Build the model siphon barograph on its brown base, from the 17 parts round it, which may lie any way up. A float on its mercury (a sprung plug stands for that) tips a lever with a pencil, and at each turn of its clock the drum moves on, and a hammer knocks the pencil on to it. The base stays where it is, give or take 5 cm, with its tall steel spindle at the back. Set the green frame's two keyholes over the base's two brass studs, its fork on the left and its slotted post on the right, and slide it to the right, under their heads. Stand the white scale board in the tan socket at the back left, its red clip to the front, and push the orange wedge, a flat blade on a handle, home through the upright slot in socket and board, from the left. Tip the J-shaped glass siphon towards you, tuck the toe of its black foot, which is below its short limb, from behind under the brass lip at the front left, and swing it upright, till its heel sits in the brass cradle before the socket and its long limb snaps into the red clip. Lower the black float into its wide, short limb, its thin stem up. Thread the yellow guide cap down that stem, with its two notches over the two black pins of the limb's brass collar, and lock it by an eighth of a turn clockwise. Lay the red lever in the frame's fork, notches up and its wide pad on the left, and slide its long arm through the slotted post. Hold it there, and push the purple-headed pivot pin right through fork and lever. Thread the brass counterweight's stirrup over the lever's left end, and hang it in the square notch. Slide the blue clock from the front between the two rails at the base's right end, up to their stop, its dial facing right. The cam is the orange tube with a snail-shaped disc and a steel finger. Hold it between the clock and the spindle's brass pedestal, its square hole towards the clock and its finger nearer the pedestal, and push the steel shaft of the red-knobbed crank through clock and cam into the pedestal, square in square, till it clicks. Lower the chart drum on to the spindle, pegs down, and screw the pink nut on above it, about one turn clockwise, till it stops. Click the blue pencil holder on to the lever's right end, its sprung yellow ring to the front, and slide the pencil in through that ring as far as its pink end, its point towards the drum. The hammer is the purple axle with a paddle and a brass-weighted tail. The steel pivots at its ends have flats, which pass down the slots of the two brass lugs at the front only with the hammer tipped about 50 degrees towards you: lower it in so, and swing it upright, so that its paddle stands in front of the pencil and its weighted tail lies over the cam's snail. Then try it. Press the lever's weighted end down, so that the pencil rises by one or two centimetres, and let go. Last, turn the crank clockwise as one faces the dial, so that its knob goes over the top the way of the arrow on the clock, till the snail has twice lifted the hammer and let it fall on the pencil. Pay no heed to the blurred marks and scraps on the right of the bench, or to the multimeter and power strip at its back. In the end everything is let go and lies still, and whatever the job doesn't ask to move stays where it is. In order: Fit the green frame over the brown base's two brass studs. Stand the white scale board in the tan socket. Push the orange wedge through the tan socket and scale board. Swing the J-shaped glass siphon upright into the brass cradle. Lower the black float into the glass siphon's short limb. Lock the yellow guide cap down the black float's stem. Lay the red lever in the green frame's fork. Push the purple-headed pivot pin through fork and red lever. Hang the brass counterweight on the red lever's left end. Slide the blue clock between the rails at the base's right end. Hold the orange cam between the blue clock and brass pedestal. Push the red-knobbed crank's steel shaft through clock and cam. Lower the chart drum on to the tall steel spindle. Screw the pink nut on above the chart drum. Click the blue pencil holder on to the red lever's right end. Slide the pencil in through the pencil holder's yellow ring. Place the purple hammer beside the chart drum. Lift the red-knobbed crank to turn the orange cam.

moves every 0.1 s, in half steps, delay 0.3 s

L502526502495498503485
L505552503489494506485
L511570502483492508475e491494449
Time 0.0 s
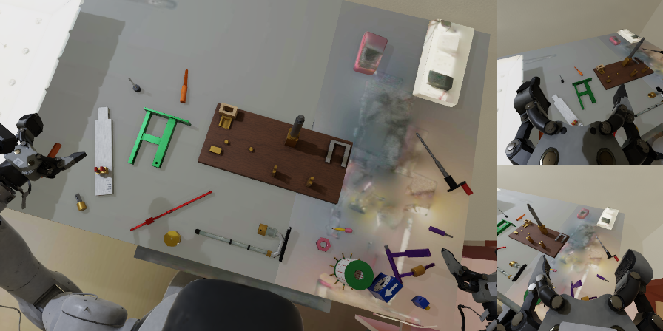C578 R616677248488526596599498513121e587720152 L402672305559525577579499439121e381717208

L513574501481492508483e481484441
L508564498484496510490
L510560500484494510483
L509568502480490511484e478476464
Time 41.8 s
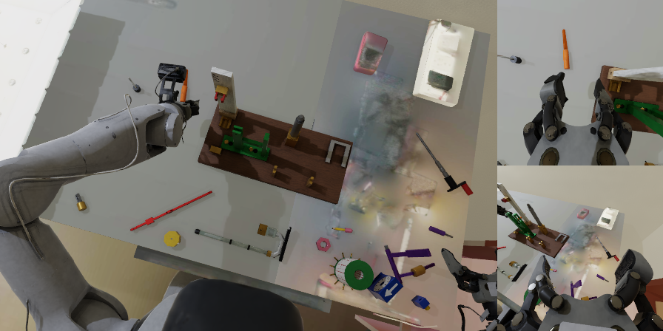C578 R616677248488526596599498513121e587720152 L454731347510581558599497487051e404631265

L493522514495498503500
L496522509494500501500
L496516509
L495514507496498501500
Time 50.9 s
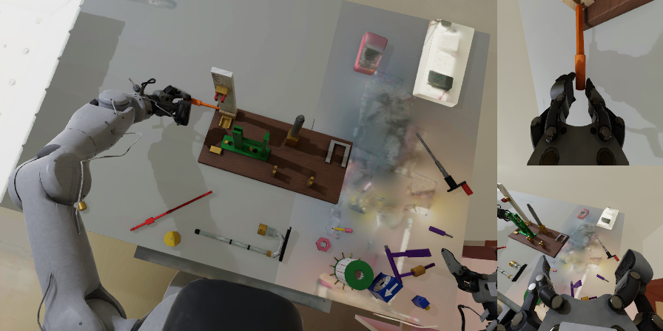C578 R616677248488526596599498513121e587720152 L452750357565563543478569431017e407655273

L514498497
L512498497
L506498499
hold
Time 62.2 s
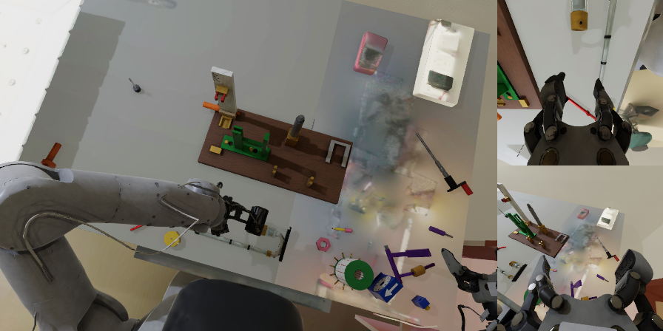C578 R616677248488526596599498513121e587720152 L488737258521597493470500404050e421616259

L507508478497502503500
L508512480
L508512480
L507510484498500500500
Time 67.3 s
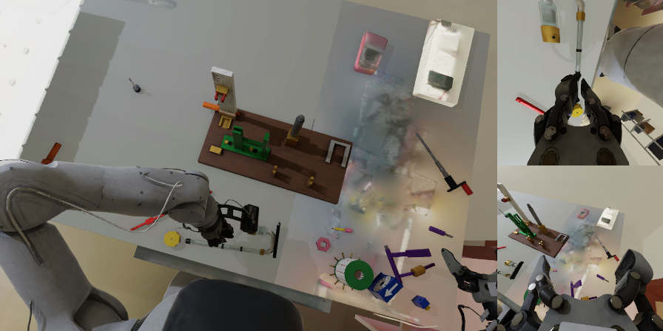C578 R616677248488526596599498513121e587720152 L483736244523590462492463407000e409627264

L498502502
hold
hold
L495484507504502501500
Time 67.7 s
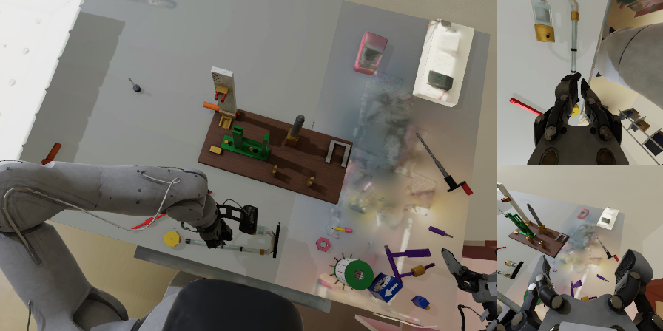C578 R616677248488526596599498513121e587720152 L483735244524588460494460409000e408627264

L493468514509502502500
L507482503521504502500
L518506490531508501500
L518518478531514503500
L516520480529512504500e546492504
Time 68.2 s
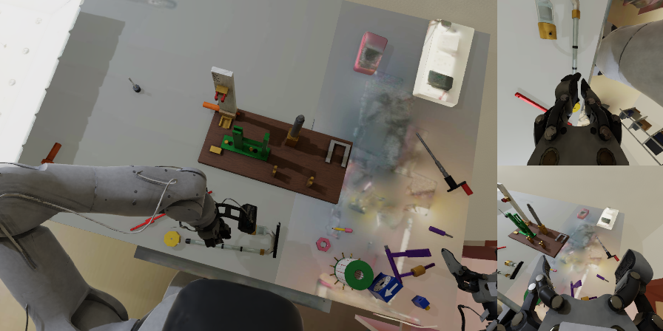C578 R616677248488526596599498513121e587720152 L482732246522591464494465407000e408624262

L511512485517508502500e528500506
L505512487506506501540
L503516495506502501540
L503518493504502501540
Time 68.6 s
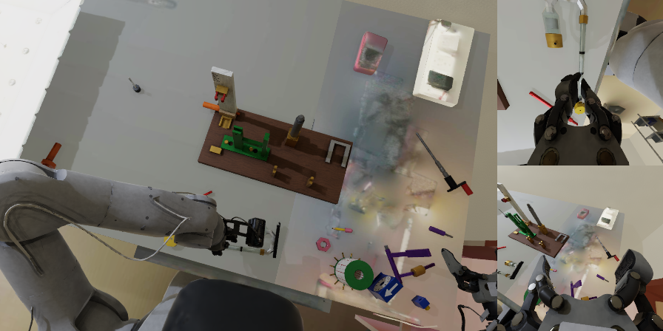C578 R616677248488526596599498513121e587720152 L486735244519597483489485402000e415621262

L503514493504504501522
L503512495504502501509
L503510495
L503510495502502500500
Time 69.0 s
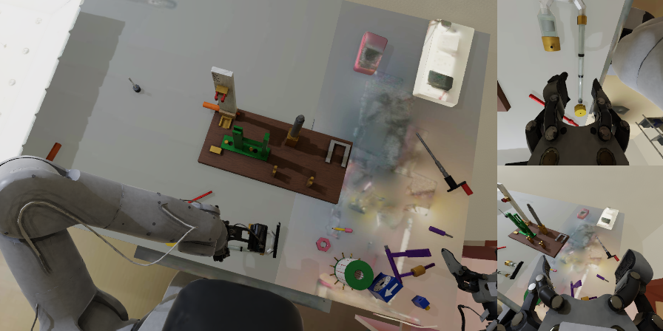C578 R616677248488526596599498513121e587720152 L486738243518597487488489401045e419622263

L503510497504502499500
L501508496
L499504496
hold
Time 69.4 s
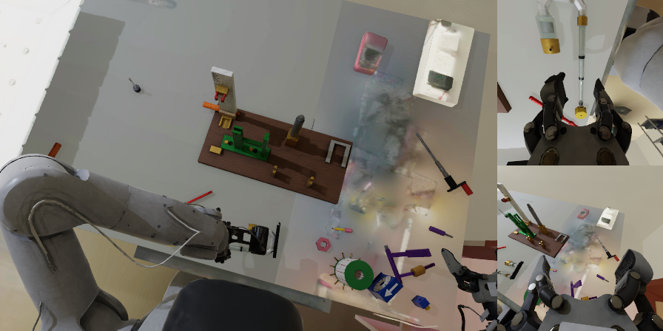C578 R616677248488526596599498513121e587720152 L487740243518598489487492401050e422622264

hold
hold
L505522495500502500481
L508540492500502500481
L506544490498502502488
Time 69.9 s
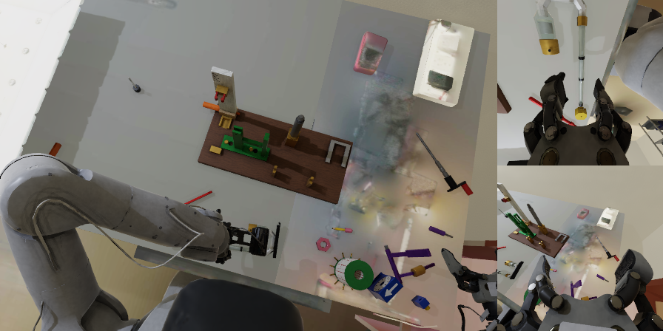C578 R616677248488526596599498513121e587720152 L487741242518598490487492401050e423623264

L503530495
L502524498
L502522500
L502522500e506524511
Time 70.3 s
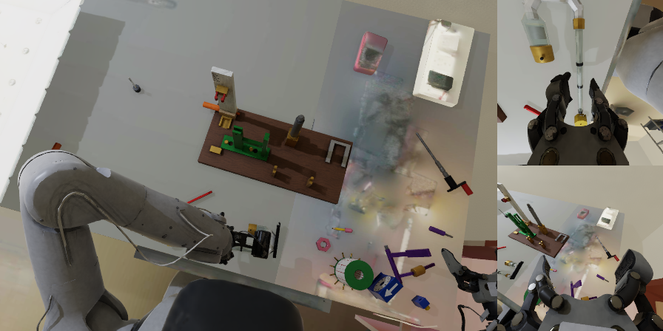C578 R616677248488526596599498513121e587720152 L489747240518598489485492401032e428627267

L502518502e503522512
L502514500
L504510501
L504510501
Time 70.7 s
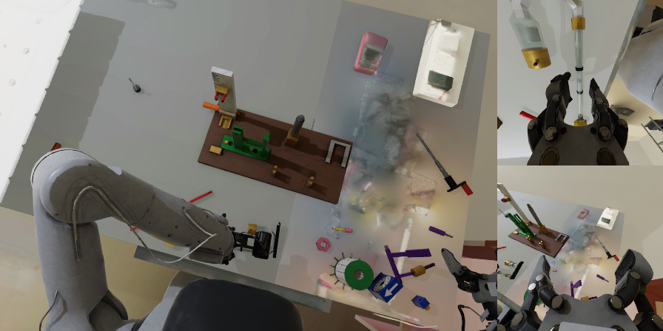C578 R616677248488526596599498513121e587720152 L489752240517598489485492401032e430630269

L502512502
L502512500
L500508502
L500504502500500500468
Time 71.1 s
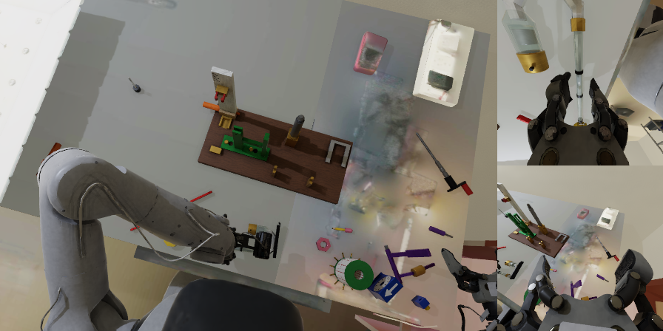C578 R616677248488526596599498513121e587720152 L490754240517598489485492401032e431633270

L498502502500500500468
L498502502500500500481
L498502502500500500488
L498502502500500500488
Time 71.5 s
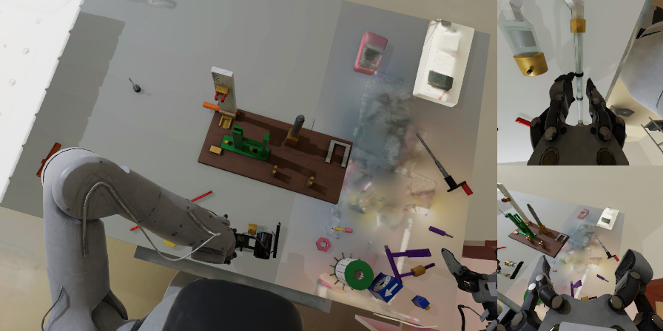C578 R616677248488526596599498513121e587720152 L490755240517598489485492401017e432634270

L498502502500498500488
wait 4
L500492498
L503482493
L506470490
L510464492
L510462490
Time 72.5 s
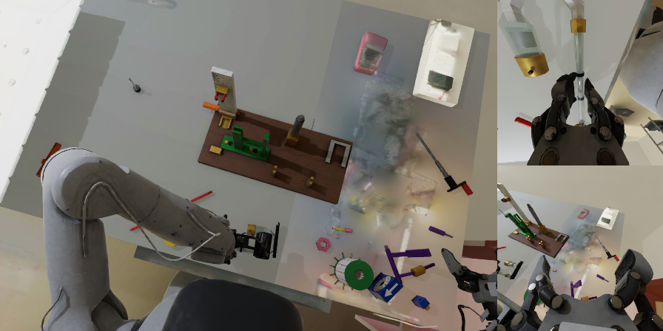C578 R616677248488526596599498513121e587720152 L490755239517598489485491401013e432633270

L510462490
L507476494
L506490501
L502496502
